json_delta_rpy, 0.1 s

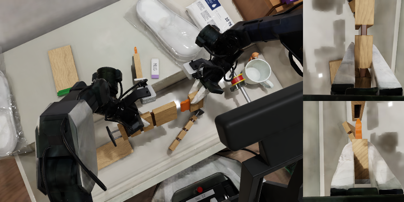R 337 -61 34, -34 68 -65, 89 3 -45, 18. L 330 108 30, -38 -44 -81, -90 -2 44, 18. Camera 251 119 762, 17 -7 -98, -40 -92 0

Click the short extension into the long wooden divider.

{"right": {"position": {"x": -0.9, "y": 4.5, "z": -1.3}, "rotation": {"roll": 0.0, "pitch": 0.0, "yaw": -0.9}, "grip": 0.00}, "left": {"grip": 0.00}}
